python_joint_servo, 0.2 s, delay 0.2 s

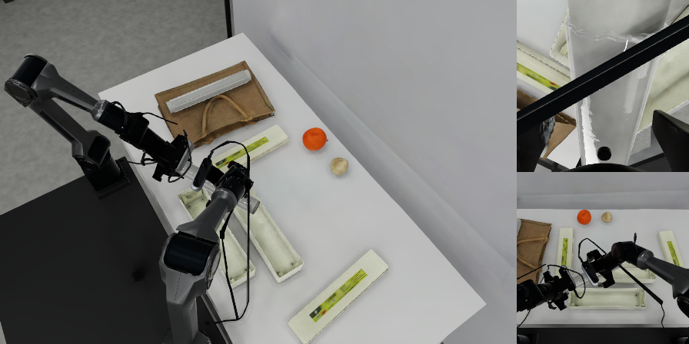R joints 35 111 -74 31 44 -102, 272 36 171, 1 45 -89, -84 -48 -26, 99. L joints -44 73 -30 16 30 9, 203 156 176, 38 -19 -90, 84 48 26, 42. Camera 85 -472 1157, 26 44 -86, 86 -52 0
right.servo_j([0.608, 1.945, -1.294, 0.543, 0.765, -1.780])
right.gripper.move(0.099)
left.servo_j([-0.760, 1.281, -0.529, 0.279, 0.523, 0.153])
left.gripper.move(0.042)

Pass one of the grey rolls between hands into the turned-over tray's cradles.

right.servo_j([0.603, 1.934, -1.320, 0.498, 0.798, -1.743])
right.gripper.move(0.100)
left.servo_j([-0.760, 1.276, -0.534, 0.279, 0.508, 0.149])
left.gripper.move(0.000)
